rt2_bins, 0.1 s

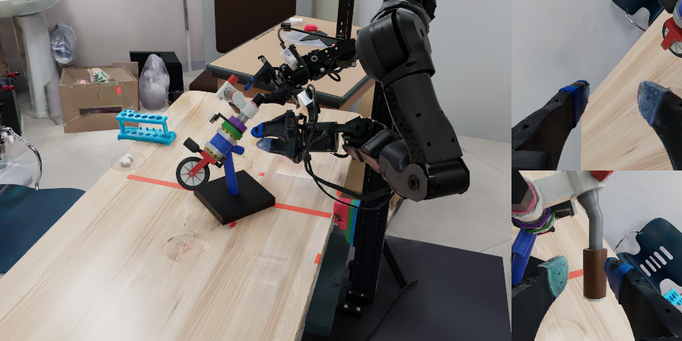R 324 -92 233, 60 79 -14, 74 -48 48, 29. L 232 138 253, 99 8 -15, -8 -54 -84, 39. Camera -55 1004 776, 27 -79 -55, -95 -32 0

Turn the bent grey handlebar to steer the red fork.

0 128 128 128 128 128 128 174 128 128 128 128 128 128 144
